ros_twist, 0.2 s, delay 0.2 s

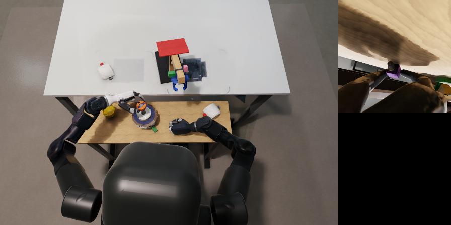R 423 -42 -75, 69 51 -52, -68 71 -20, 17, tips -1 93 167, 6 134 172, -6 102 117, -26 105 118, -44 107 116. L 435 108 102, -28 -81 -52, 94 -33 0, 46, tips -6 74 182, -5 140 187, 9 98 122, 27 101 123, 45 104 119. Camera 12 -37 1085, 37 1 -93, 4 -100 0

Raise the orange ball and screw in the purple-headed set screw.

right_twist: {linear: {x: -0.002, y: 0.007, z: 0.020}, angular: {x: 0.00, y: 0.00, z: 0.00}}
right_gripper: {position: 0.000}
right_thumb: {thumb_x: 0.000, thumb_y: 0.000, thumb_z: 0.000}
right_index: {index_x: 0.000, index_y: 0.000, index_z: 0.000}
right_middle: {middle_x: 0.000, middle_y: 0.000, middle_z: 0.000}
right_ring: {ring_x: 0.000, ring_y: 0.000, ring_z: 0.000}
right_little: {little_x: 0.000, little_y: 0.000, little_z: 0.000}
left_twist: {linear: {x: 0.000, y: 0.000, z: 0.000}, angular: {x: 0.00, y: 0.00, z: 0.00}}
left_gripper: {position: 0.030}
left_thumb: {thumb_x: 0.000, thumb_y: 0.000, thumb_z: 0.000}
left_index: {index_x: 0.000, index_y: 0.000, index_z: 0.000}
left_middle: {middle_x: 0.000, middle_y: 0.000, middle_z: 0.000}
left_ring: {ring_x: 0.000, ring_y: 0.000, ring_z: 0.000}
left_little: {little_x: 0.000, little_y: 0.000, little_z: 0.000}
